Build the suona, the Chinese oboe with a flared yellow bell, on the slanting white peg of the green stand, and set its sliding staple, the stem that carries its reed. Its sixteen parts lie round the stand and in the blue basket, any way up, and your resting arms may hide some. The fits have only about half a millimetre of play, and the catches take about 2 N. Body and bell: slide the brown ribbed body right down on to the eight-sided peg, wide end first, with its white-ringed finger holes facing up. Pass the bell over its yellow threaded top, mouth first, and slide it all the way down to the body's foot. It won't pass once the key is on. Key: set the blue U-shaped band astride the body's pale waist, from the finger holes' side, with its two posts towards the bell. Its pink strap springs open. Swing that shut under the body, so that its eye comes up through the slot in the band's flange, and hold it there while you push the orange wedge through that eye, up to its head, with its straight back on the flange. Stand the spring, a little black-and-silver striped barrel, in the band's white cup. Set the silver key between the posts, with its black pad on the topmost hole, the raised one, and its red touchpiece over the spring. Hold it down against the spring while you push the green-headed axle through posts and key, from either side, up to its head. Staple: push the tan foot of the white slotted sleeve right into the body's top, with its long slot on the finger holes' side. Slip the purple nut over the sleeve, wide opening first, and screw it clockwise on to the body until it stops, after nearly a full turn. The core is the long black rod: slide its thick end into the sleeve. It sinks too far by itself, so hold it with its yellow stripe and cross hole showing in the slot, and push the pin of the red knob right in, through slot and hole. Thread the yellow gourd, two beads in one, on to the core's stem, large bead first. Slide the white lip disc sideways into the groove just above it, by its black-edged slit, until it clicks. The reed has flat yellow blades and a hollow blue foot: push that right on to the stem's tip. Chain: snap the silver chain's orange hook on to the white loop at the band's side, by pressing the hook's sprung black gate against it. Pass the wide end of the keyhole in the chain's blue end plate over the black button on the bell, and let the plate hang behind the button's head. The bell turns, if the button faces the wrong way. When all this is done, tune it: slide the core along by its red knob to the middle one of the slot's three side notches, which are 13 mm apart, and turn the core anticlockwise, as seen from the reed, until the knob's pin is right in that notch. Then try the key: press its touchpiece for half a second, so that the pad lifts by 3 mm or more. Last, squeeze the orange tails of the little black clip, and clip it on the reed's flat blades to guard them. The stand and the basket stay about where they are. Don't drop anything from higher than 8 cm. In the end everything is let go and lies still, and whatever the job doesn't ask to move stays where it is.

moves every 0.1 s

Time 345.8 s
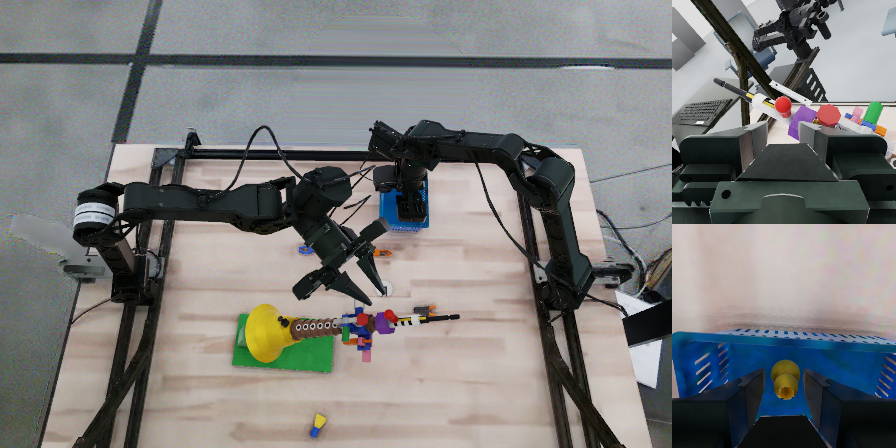C566 R544761383500600501502501400032 L519688301565527429428552453027

R500501500500500500467
R500501500500500500467
R501501500500500500477
R501501500500500500477
R500500500500500500477
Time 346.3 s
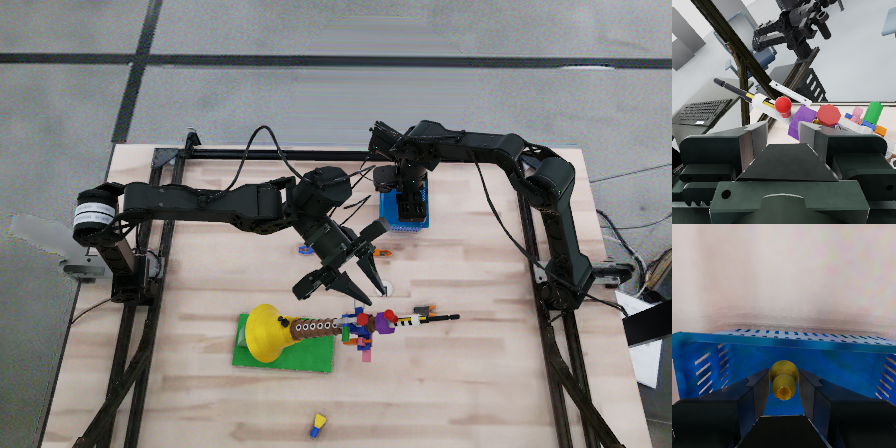C566 R544761384500600501502501400023 L519688301565527429428552453027

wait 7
R500488499
R501476499
R501470500
R501470499
R499471497500498500490
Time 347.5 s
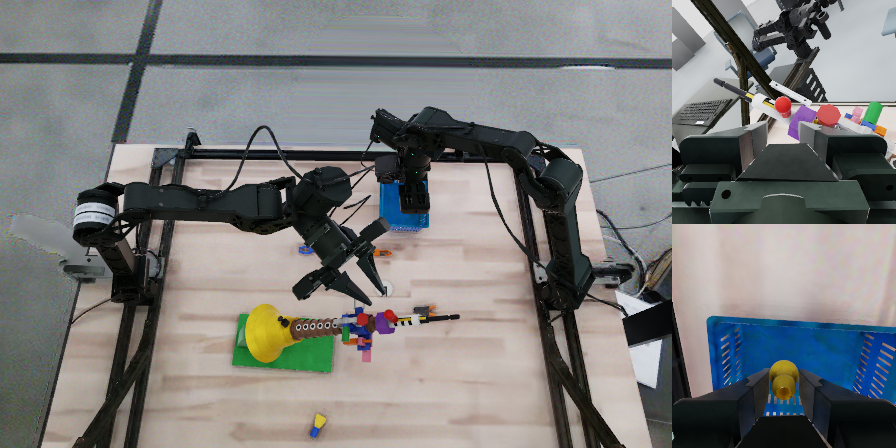C566 R544749383500600501502501400023 L519688301565527429428552453027

R498472493501496500490
R497472483502491501490
R496471475503487502490
R497468468504484502490
R498466465505482502490
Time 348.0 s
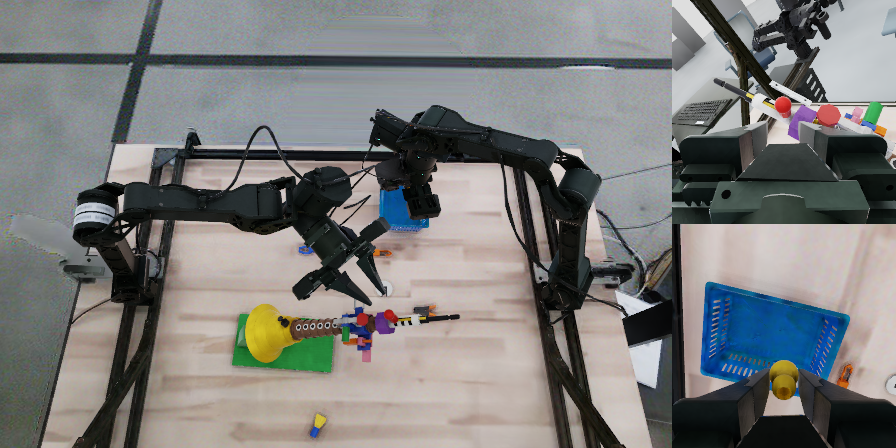C566 R542734373497600505522505403023 L519688301565527429428552453027

R501466464505481502490
R504467464505481502490
R507468464505481502490
R509469465505481502490
R511471466505481502490
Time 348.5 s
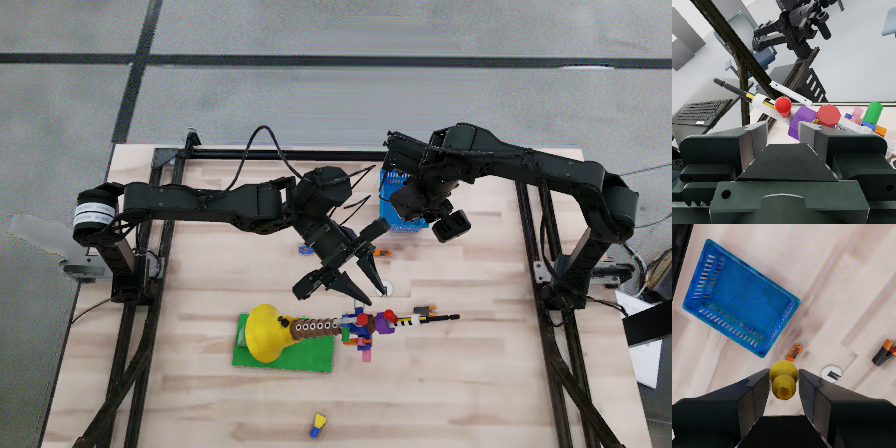C566 R544718356491599511552515416023 L519688301565527429428552453027

R512473467506481503490
R513476470506481503490
R513479472506481502490
R512482475506481502490
R511483477506481502490
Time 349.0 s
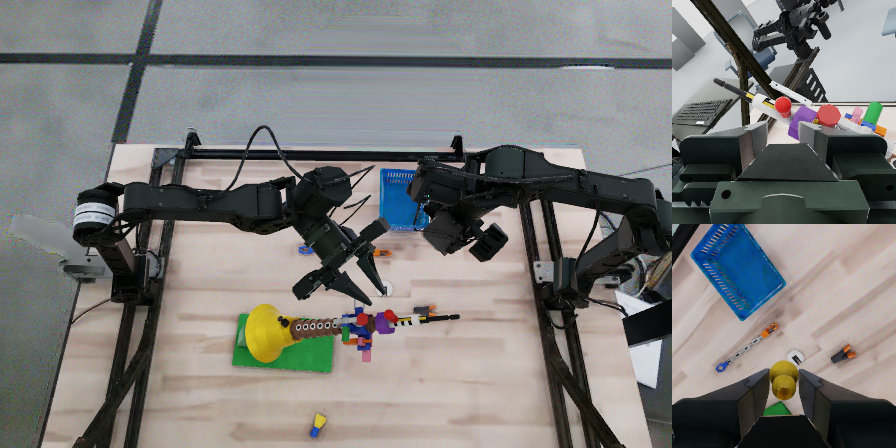C566 R550706341481597516576525439023 L519688301565527429428552453027

R510485479506482502490
R509486480507482502490
R508488482507482502490
R507489483507481502490
R507489484508482503490
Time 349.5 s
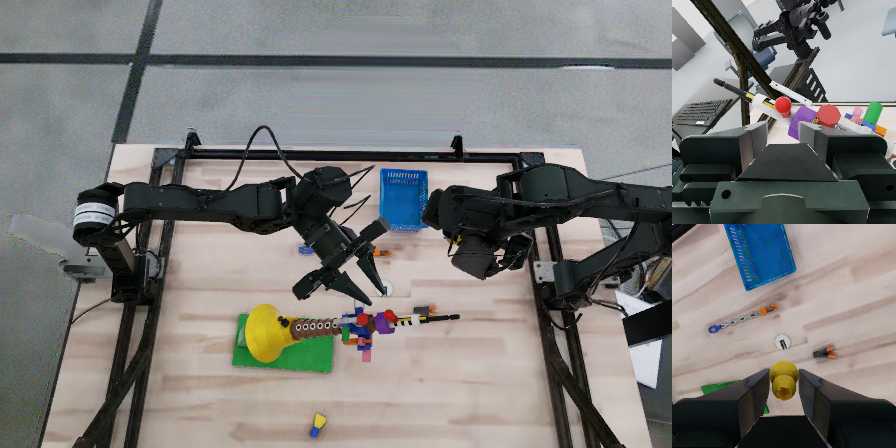C566 R553699332472594520589533470023 L519688301565527429428552453027

R506489484508482503490
R504491485508482502490
R503491486508482502490
R503492487508482503490
R502491487508482503490
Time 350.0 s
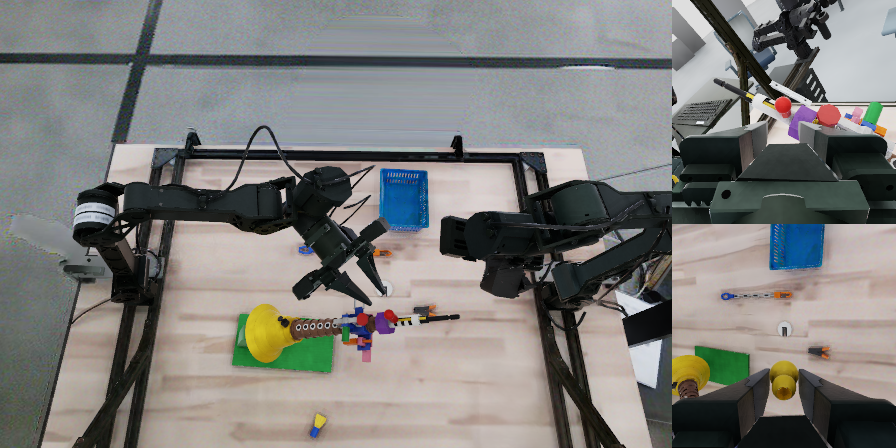C566 R555694325461589521592539503023 L519688301565527429428552453027

R501492487509483503490
R500492487509483503490
R499492486509483503490
R499492486510483503490
R498493487510483504490
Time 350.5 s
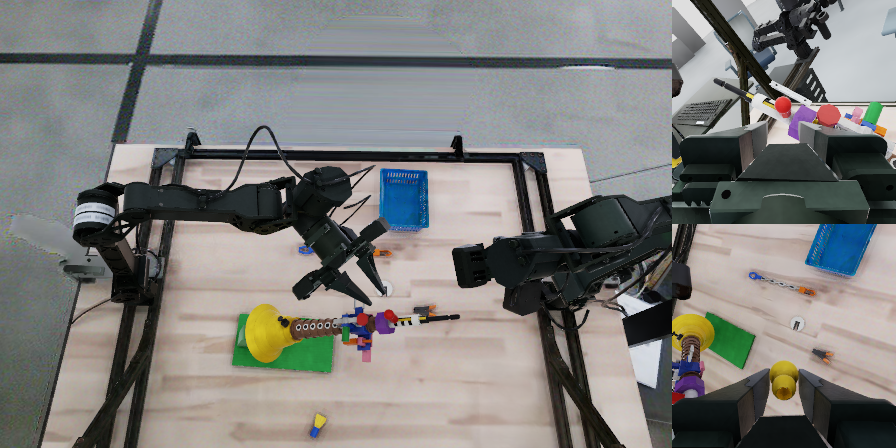C566 R554690317450584522584541537023 L519688301565527429428552453027

R498492487510483504490
R497492485510483504490
R497492485510484504490
R497492485511484504490
R498491485511484504490
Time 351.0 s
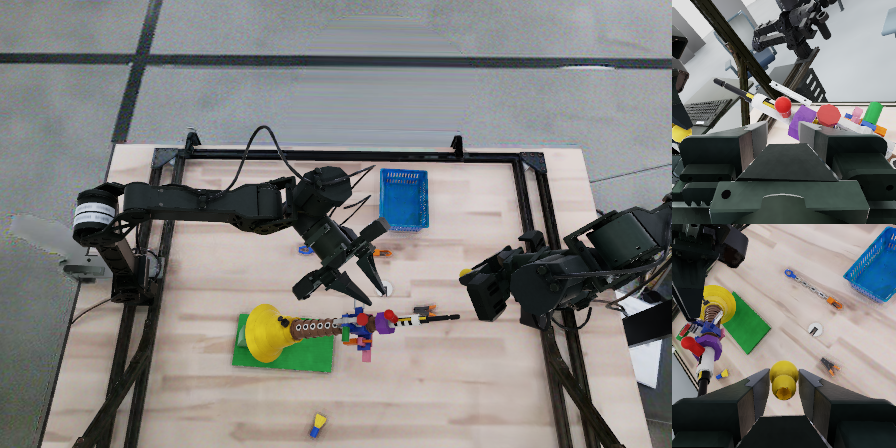C566 R552686309438576519566537566023 L519688301565527429428552453027

R499491484511484504490
R499491484511484505490
R499491483511484505490
R500490483511485505490
R501490483511485505490
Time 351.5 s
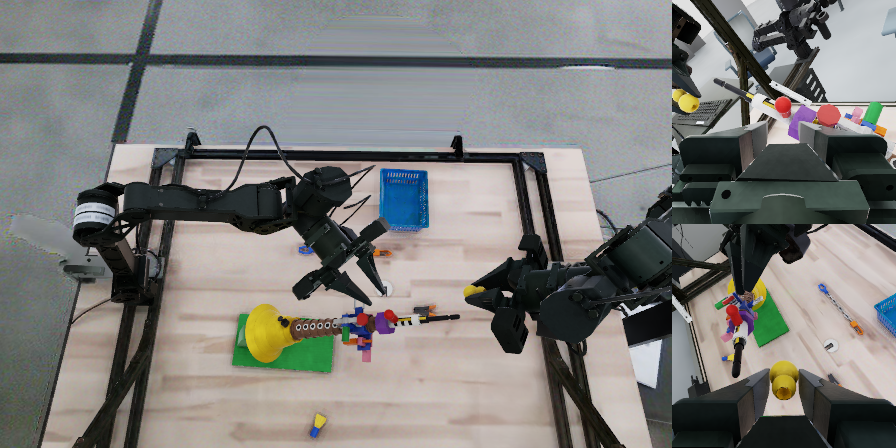C566 R552681300428568514542527587023 L519688301565527429428552453027

R502490483511485505490
R503490483511485505490
R503490485511487506490
R502495491506492504490
R502495492505494503490
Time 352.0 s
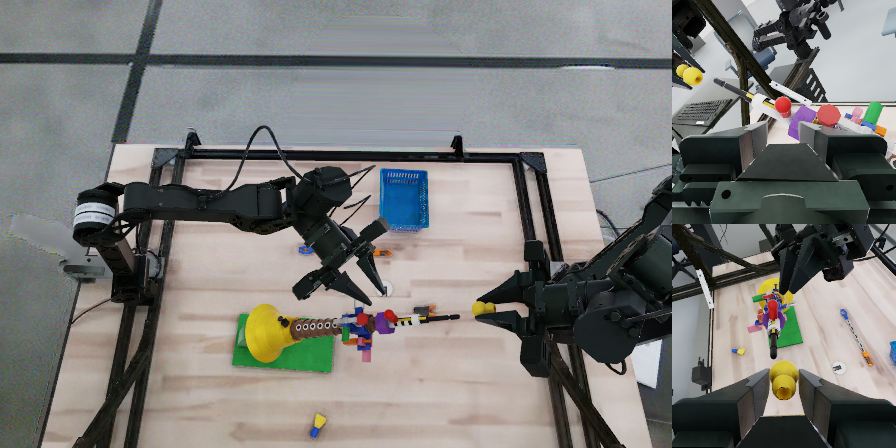C566 R553677293420560508520515597023 L519688301565527429428552453027

R502495492505494503490
R502495494504495502490
R498500497503497501490
R496502498502498501490
R496502499
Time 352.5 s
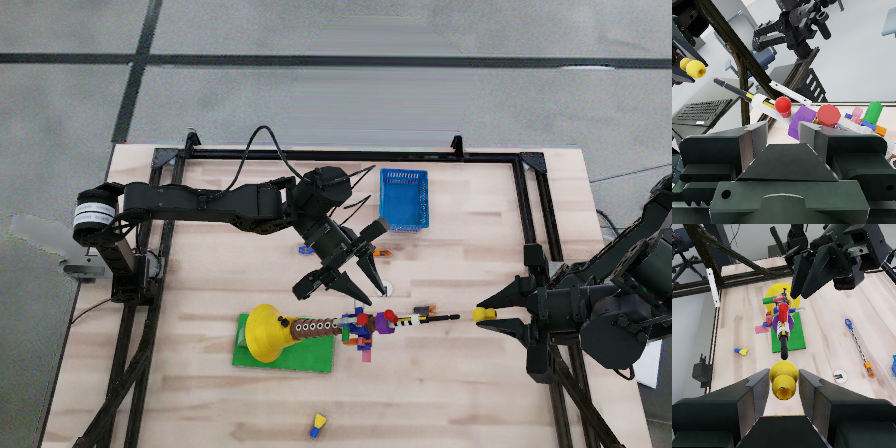C566 R552676291418557506514509599023 L519688301565527429428552453027

R497502500
R497503500
R496503500
R496503500
R496503500
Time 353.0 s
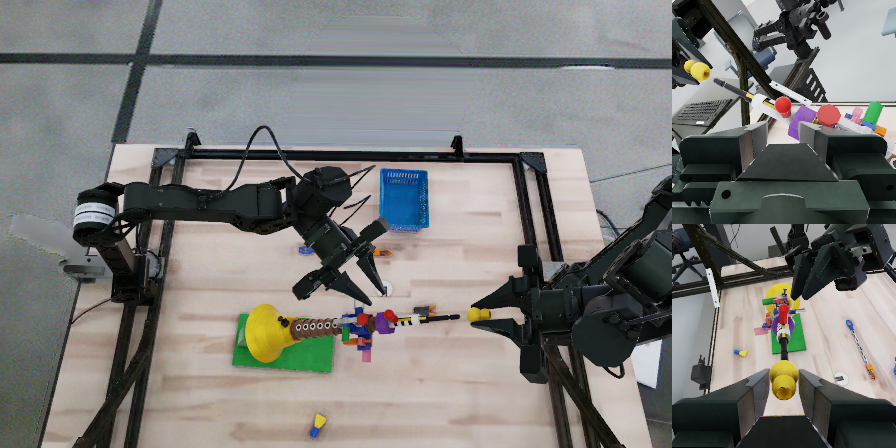C566 R551677291418557506514510599023 L519688301565527429428552453027

R496503499
R498502500
hold
hold
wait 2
R499501500500499499490
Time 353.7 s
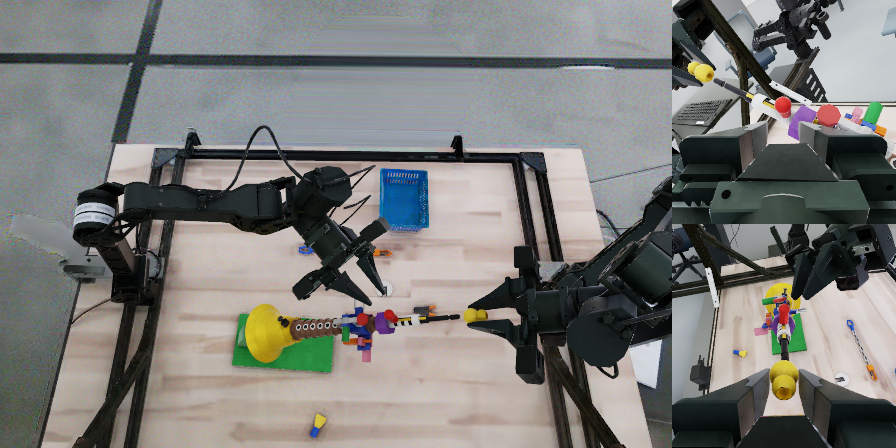C566 R550678291418557506514510599023 L519688301565527429428552453027

R498502500
R497501500499498498490
R497502500
R497502500499499498490
R498502500
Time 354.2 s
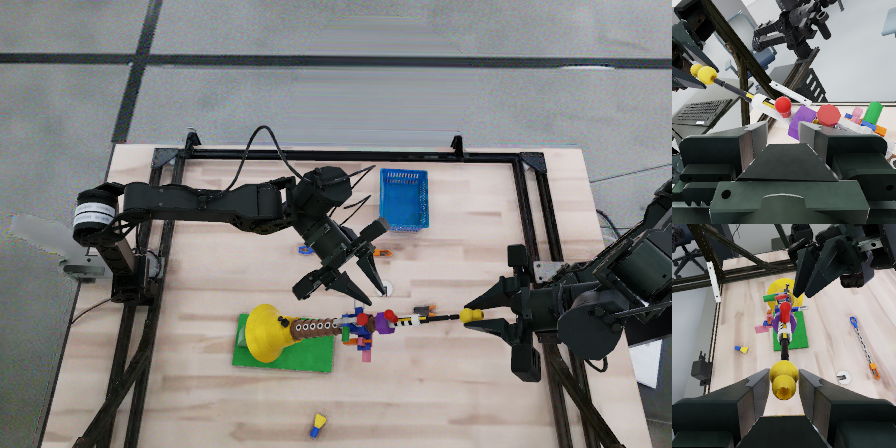C566 R548679291420560503512510599023 L519688301565527429428552453027

R497502500
R496502500
R496503500
R496503500
R497502500
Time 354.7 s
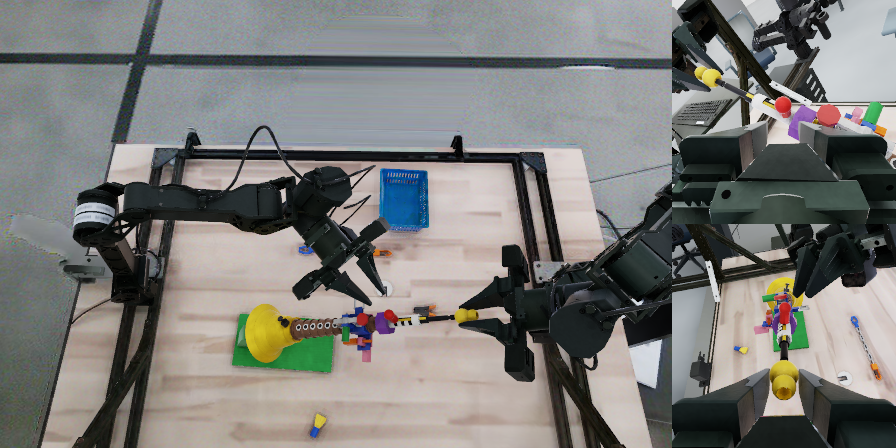C566 R547680291420560503512510599023 L519688301565527429428552453027

hold
hold
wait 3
R497503500
R493505500
R491506500
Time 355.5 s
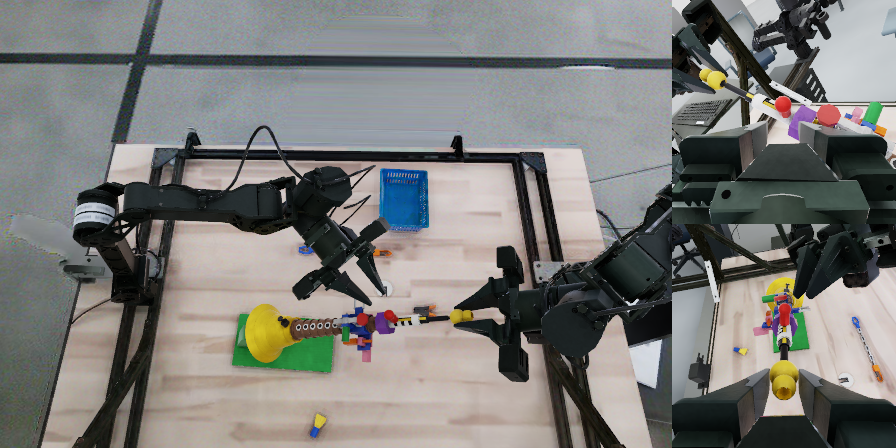C566 R545681291420560503512511599023 L519688301565527429428552453027

R492506501
R491508500
R490507500
R491507500
R493507500
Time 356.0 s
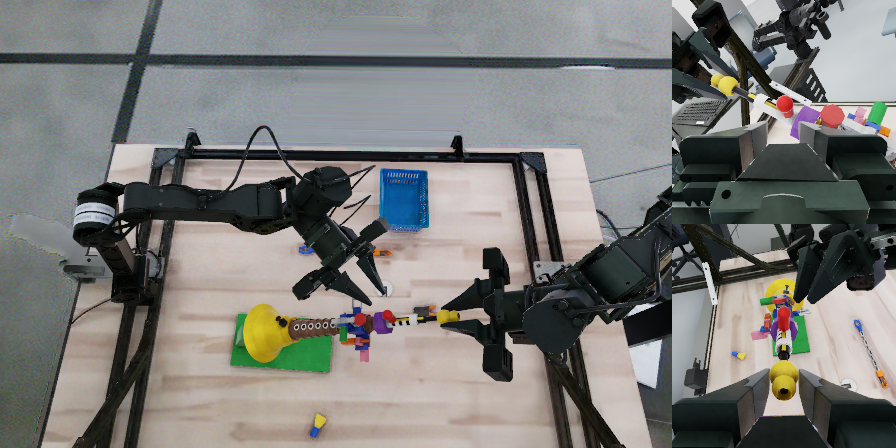C566 R541684292420559504512511599023 L519688301565527429428552453027

R495505500
R495505500
R495505500
R497504500
R497504500
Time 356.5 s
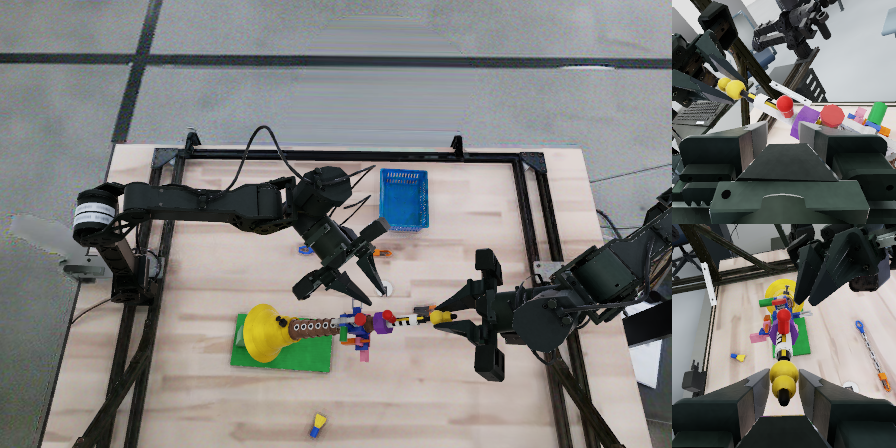C566 R538685292420559503512511599023 L519688301565527429428552453027

R497504500
R496504500
R498503500
R500502500
hold
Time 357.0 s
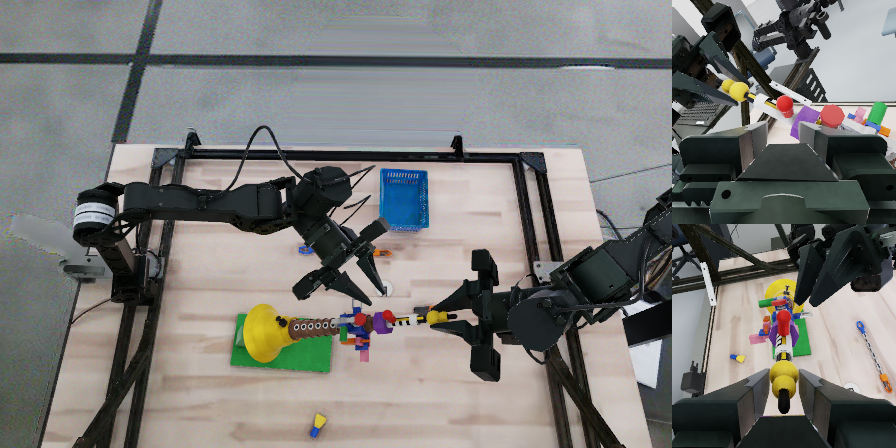C566 R537686292420559503512511599023 L519688301565527429428552453027

hold
R500501500501499500514
R500502500501499500512
R500502500500500499510
hold
hold
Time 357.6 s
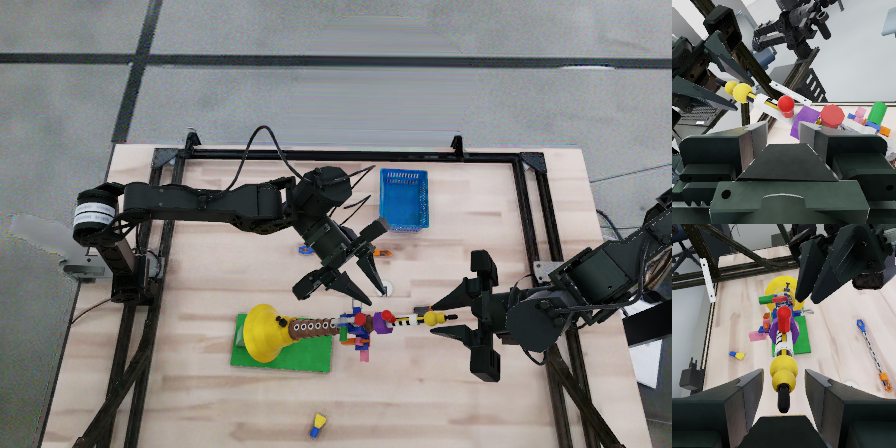C566 R538687292420561503511510599034 L519688301565527429428552453027

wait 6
L499499500
L497498499502500499500
L494496501505500496500
L491495501507500493500
L488494501509499492500
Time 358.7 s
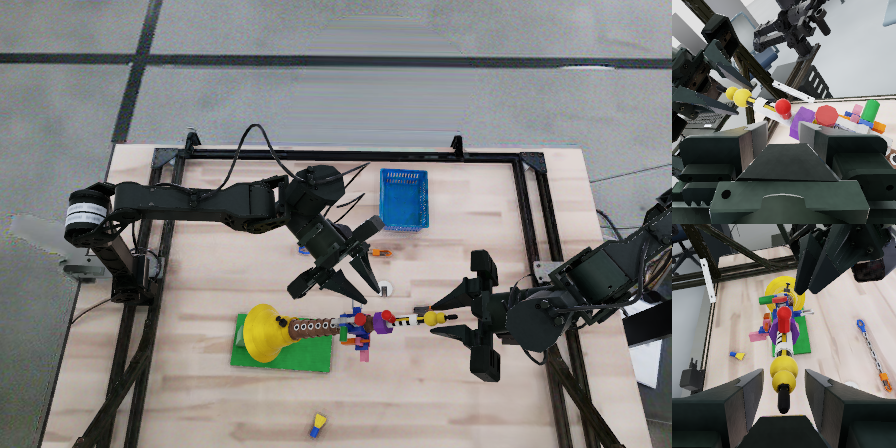C566 R537687292420560503511510599034 L516686301567527431432559457027

L485492501511499490500
L482491501514499489500
L480492501516499488500
L477492502518499486500
L475494503519499486500
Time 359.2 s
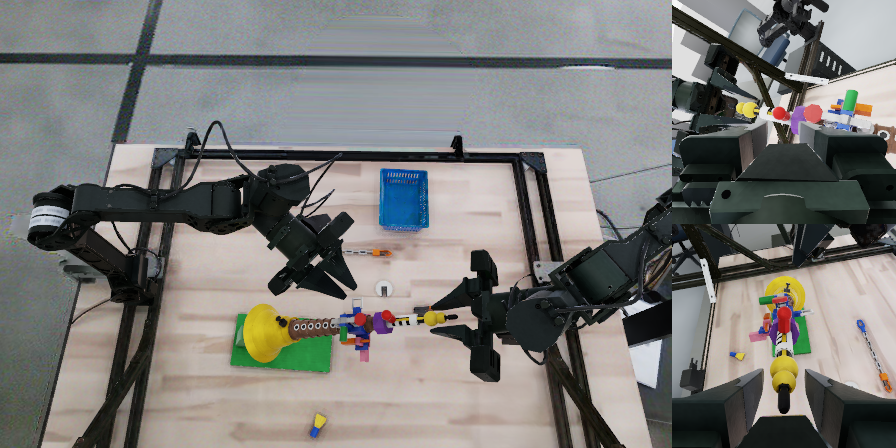C566 R537687292420560503511510599034 L506682301574529439447581476027

L473494504520499485500
L471495504522499485500
L469497505524499485500
L468499506525499485500
L468502507526499485500
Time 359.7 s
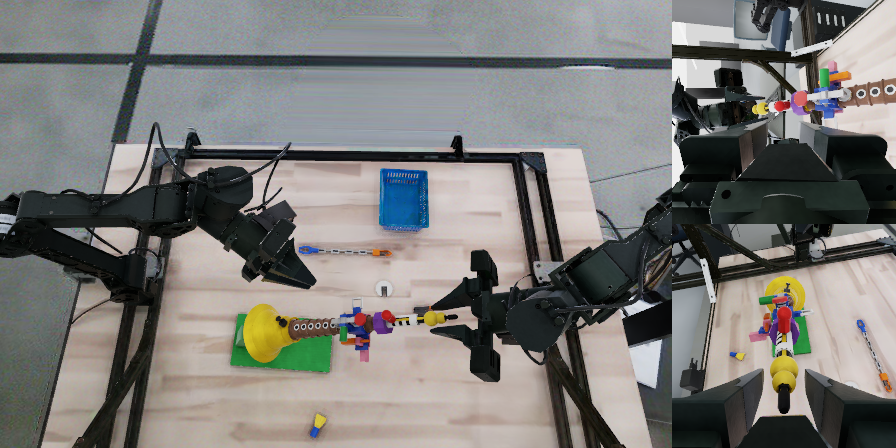C566 R537687292420560503511510599034 L490679303582530451472595512027

L468505508527499486500
L468506509528498486500
L468508510528498487500
L469510511528499488500
L471512511528499489500
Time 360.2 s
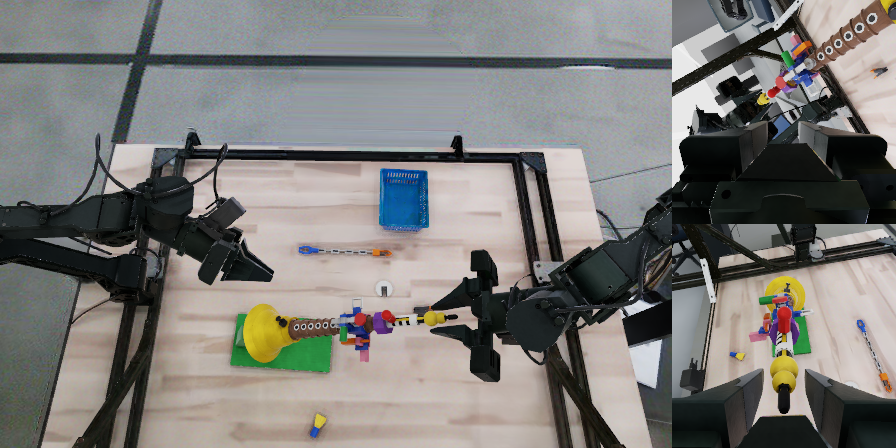C566 R537687292420560503511510599034 L474683307589529466494583556027

L472514511528498490500
L474515512528498491500
L475515513527498492500
L477516512526498493500
L480517511525498494500
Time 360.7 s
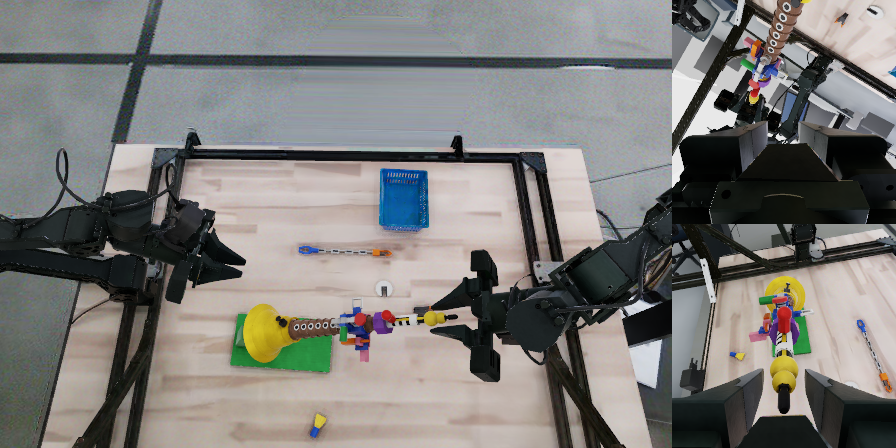C566 R537687292420560503511510599034 L461691313594527481503549587027

L482517512524498495500
L484516512522498496500
L486515510520498496500
L489514509518498497500
L491513508515498498500
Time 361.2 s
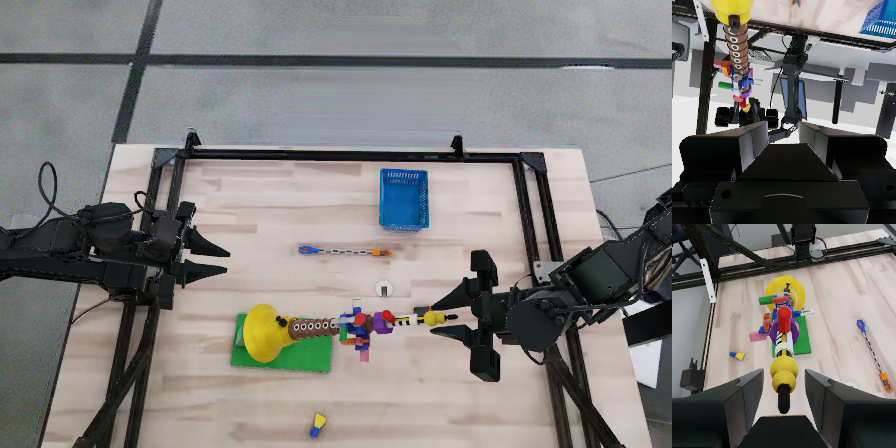C566 R537687292420560503511510599034 L454697318597523493504515599027

L492510507513499499500
L494508506510499499500
L496506505508499499500
L498505502504500500500
L499502501
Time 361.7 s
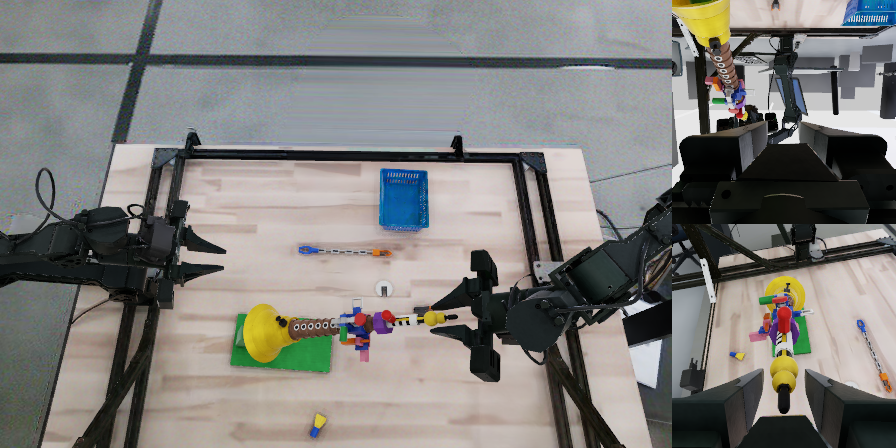C566 R537687292420560503511510599034 L452701321597523497502501600027

hold
hold
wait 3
R509493499
R518487500
R520484500
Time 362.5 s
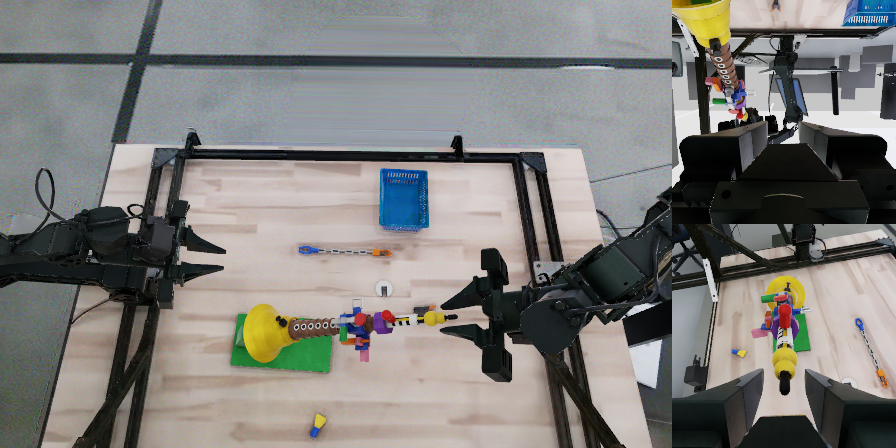C566 R541685291420560503511510599034 L452701321597523497503501600027

R519484501
R510484503496505498500
R502483507493509497500
R498482511490512496500
R497483513489513496500
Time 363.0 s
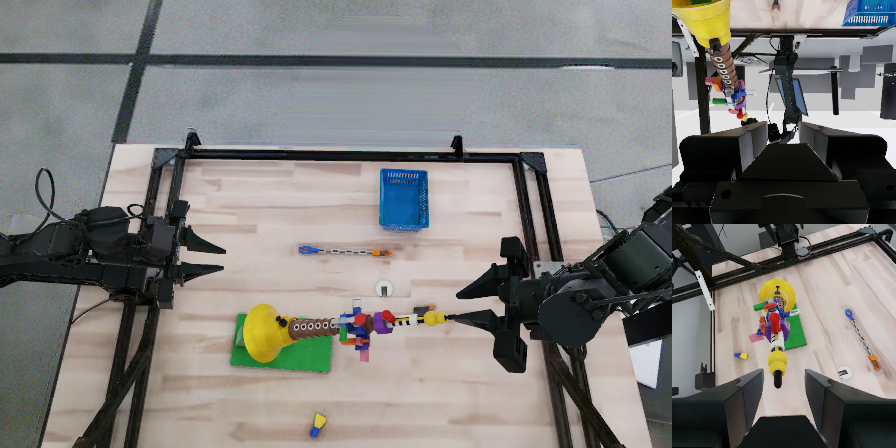C566 R544675295423564507524519595034 L452701321597523497503501600027

R496486516488514496515
R494489519488514496515
R493492521488515496509
R493492522488515497500
R494494522488515497500
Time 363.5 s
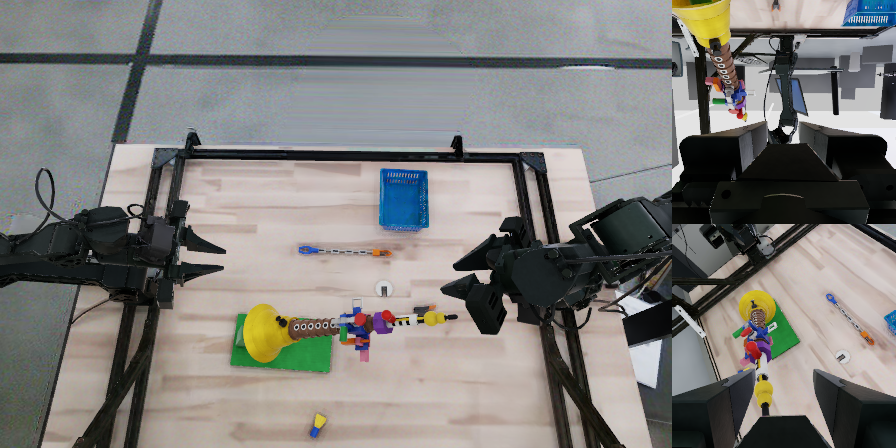C566 R541671305430571512549535579048 L452701321597523497503501600027

R494495523488515497500
R494498524489515497500
R494499524489515497500
R492504522489515497500
R490509521489515496500
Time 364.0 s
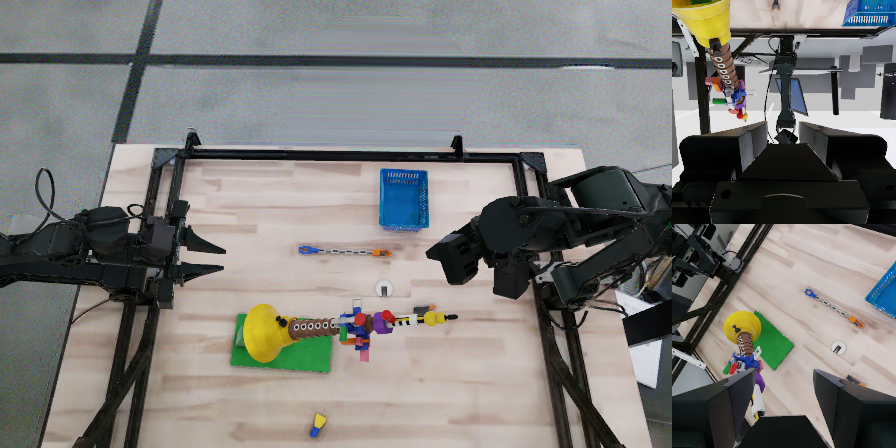C566 R538671318438577516570545555048 L452701321597523497503501600027

R488517519489514493500
R486522517489514492500
R486528515490513491500
R486531511491510490500
R489525508494507492500
